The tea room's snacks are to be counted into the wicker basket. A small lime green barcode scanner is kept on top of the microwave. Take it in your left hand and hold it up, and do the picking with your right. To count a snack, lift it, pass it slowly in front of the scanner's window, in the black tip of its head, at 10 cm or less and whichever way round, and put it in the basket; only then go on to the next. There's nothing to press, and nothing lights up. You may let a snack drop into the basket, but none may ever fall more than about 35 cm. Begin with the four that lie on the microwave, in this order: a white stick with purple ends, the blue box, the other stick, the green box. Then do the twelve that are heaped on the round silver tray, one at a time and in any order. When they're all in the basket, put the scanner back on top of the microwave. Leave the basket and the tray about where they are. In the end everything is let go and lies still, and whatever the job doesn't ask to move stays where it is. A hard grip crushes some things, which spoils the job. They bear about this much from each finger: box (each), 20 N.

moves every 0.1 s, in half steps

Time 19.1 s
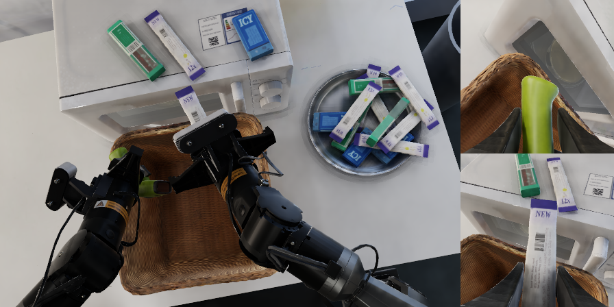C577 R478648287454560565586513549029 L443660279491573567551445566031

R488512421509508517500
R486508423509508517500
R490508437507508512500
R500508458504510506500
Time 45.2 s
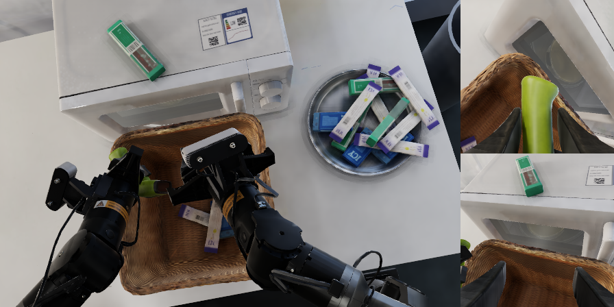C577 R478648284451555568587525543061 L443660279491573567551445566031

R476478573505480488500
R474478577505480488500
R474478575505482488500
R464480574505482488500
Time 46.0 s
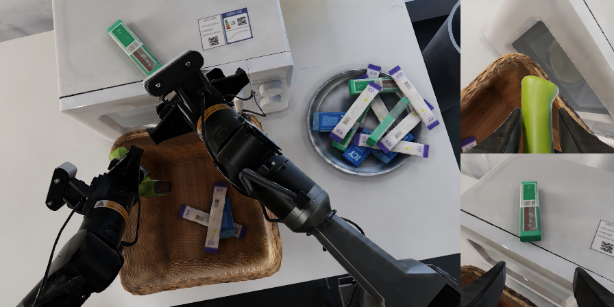C577 R469642307449561561580507560062 L443660279491573567551445566031

R449496545503488488500
R456498538503490490500
R473500524500494496500
R477500519500494498500
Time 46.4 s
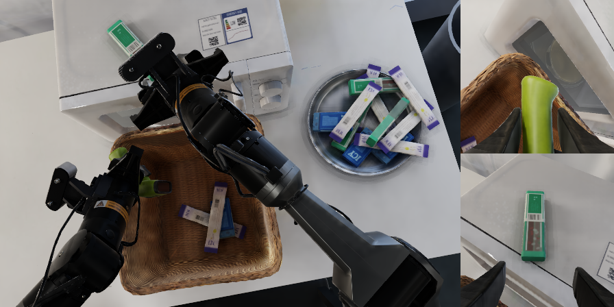C577 R461642313450563559576500565062 L443660279491573567551445566031

R475498519
R475498519500496498500
R477500517
R477502513500496498500
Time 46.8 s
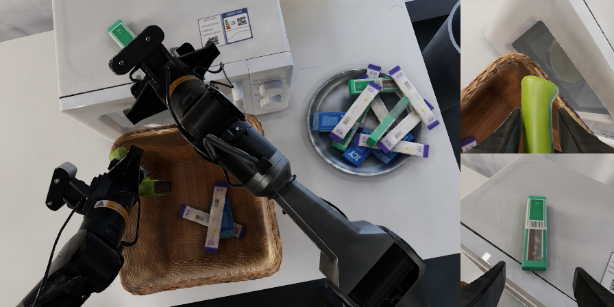C577 R459641316450564559575498566062 L443660279491573567551445566031

R477502511
R475500511500494500500
R477500509
R482500505
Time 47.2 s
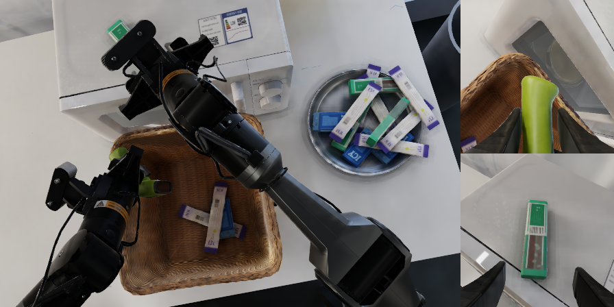C577 R457641318450564558574496567062 L443660279491573567551445566031

R486502501
R488500501
R490502501
R490502501
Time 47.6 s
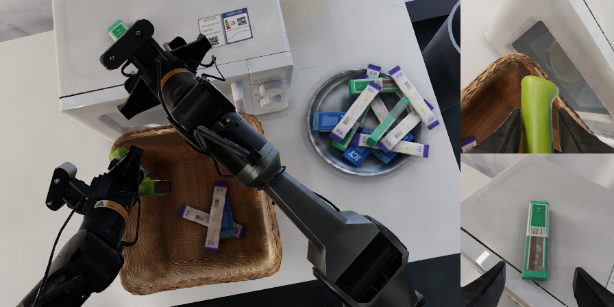C577 R456641318450564558574497567062 L443660279491573567551445566031

R492500500
R494498502
R496496502
R498496502
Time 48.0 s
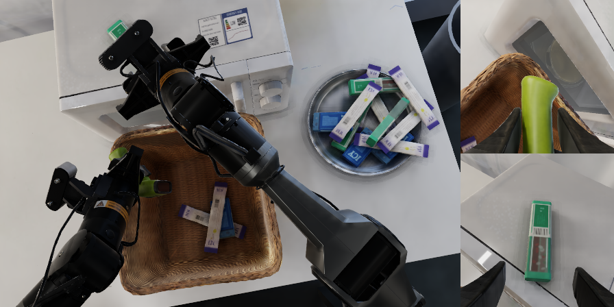C577 R455642317449565557573498568062 L443660279491573567551445566031

hold
hold
R481512521502500500495
R464528540502500498495
R466532538500500498494
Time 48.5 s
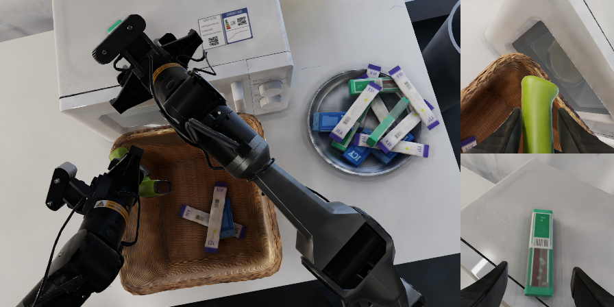C577 R451643321448563558573498568057 L443660279491573567551445566031

R470548538498500496494
R472556538498500496494
R480552533
R489546523
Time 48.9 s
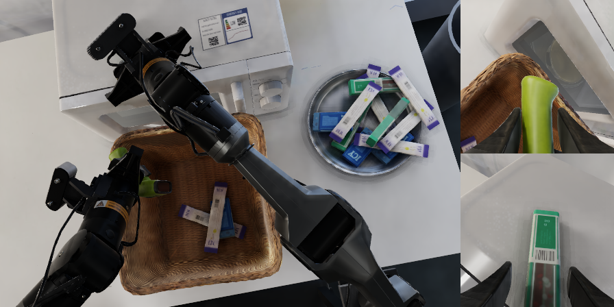C577 R446651326449564557573496569051 L443660279491573567551445566031

R495532518
R497520514
R501516510500502500495
R506516508498502500495
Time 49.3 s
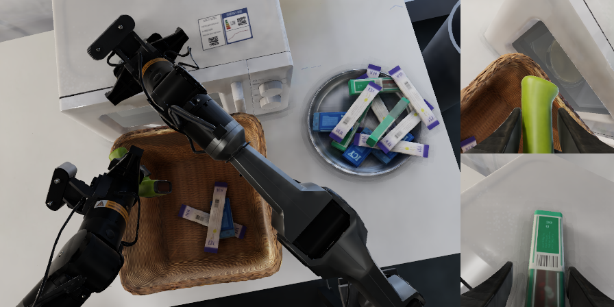C577 R444655328448563558572496569047 L443660279491573567551445566031

R508512506498502500494
R508510504498502500494
R508508504498502498494
R506506502498502498494
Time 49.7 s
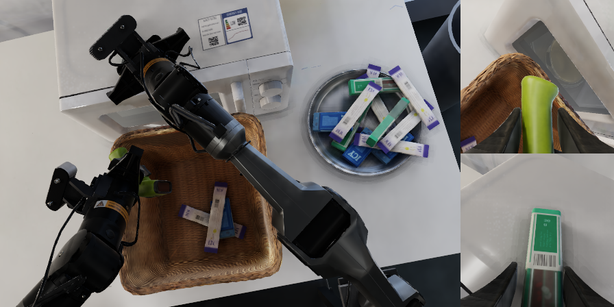C577 R444655329448563558573497569039 L443660279491573567551445566031

R506504502498502498494
R504504500498502500494
R504504500498502500494
R502504498
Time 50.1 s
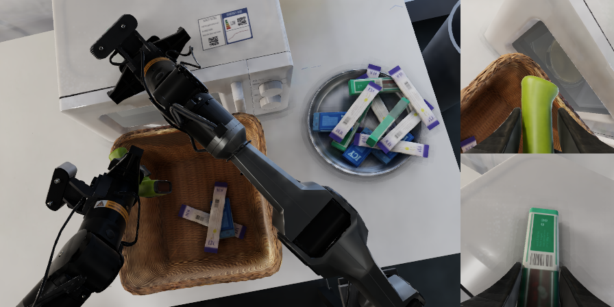C577 R445656329449563558573497569033 L443660279491573567551445566031

R502504498
R502504498
R502504498
R502488498
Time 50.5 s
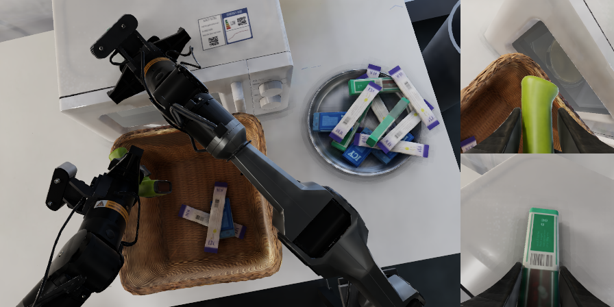C577 R445656329449563558573497568032 L443660279491573567551445566031

R502474498
R511458491500500498495
R515442483502498500507
R528424464
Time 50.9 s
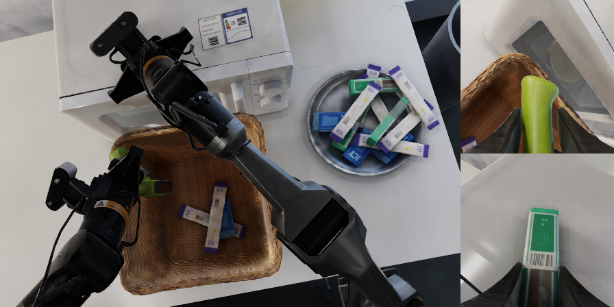C577 R446654328451567556574497567032 L443660279491573567551445566031

R541404448506498504500
R532416460506498506500
R513444475506496504500
R501474488504496502500
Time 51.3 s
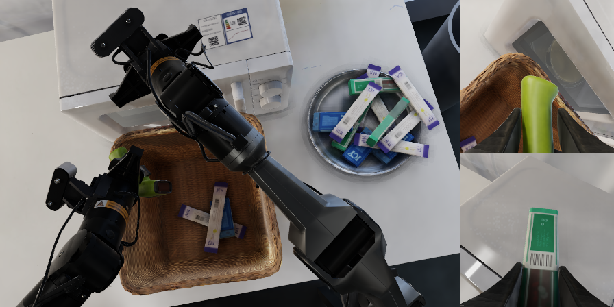C577 R452643322450565558574497567032 L443660279491573567551445566031

R496488492
R494488494
R494484494
R494484494
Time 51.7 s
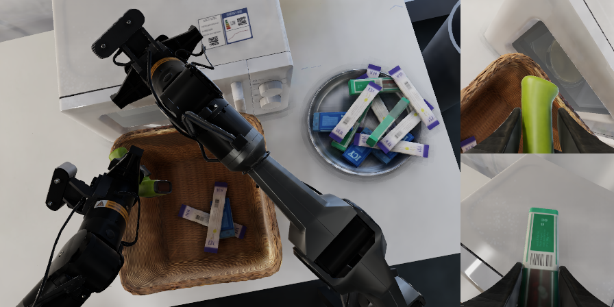C577 R452643322451566557574497567032 L443660279491573567551445566031

R496484496
R498484498
R500486500
R500490500
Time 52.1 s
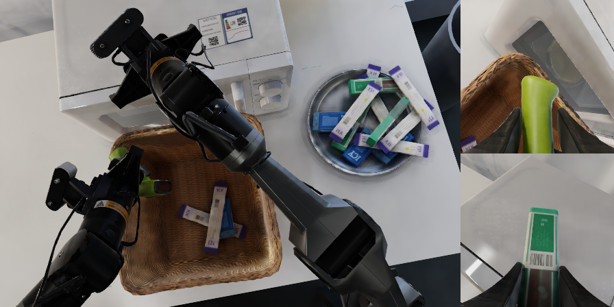C577 R452642322450565557573497568032 L443660279491573567551445566031

R500496500
hold
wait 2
R521498479498506506500
R542496458493512510500
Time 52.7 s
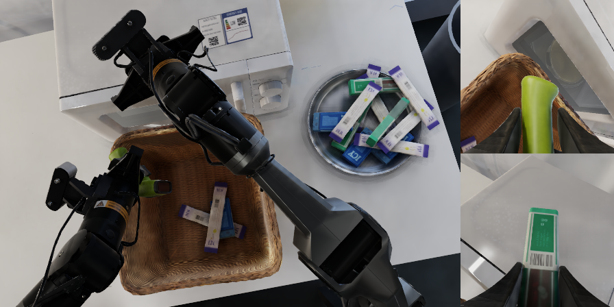C577 R453642321450565557573497568032 L443660279491573567551445566031

R551496449491516514500
R557494447493520514500
R561498447493520514500
R559502451491520514500
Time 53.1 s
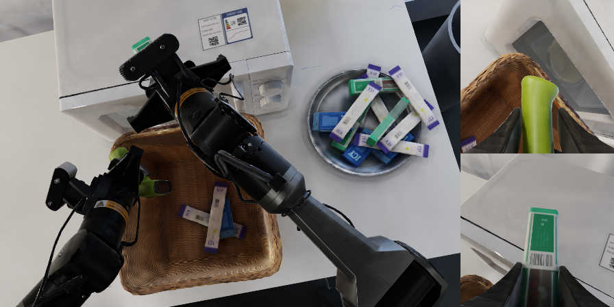C577 R464640309450564559580507560032 L443660279491573567551445566031

R555506447491520514500
R551512441491520514500
R547516441491520512500
R540522438491520512500
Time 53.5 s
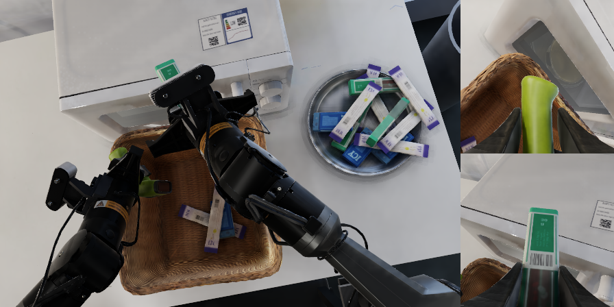C577 R472640299452563561585517550032 L443660279491573567551445566031

R536528434491520512500
R532532436491518512500
R524534433491520512500
R518534429491520514500
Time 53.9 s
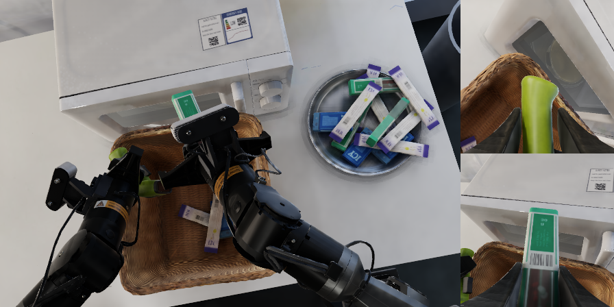C577 R476643288453563562587525542032 L443660279491573567551445566031

R514532431491520512500
R506524434489522511500
R498518438489524509500
R499516452494520506500
